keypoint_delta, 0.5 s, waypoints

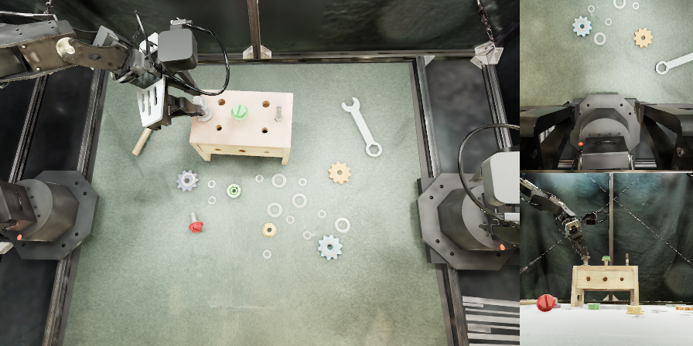R 291 386 54, -20 98 1, 2 -1 100, 58. L -140 462 260, 55 83 8, -12 -2 99, 31. Camera 645, -4 97 25, 100 5 0

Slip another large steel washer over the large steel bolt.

R500500500500500500500500500 L510505499486510487483510508
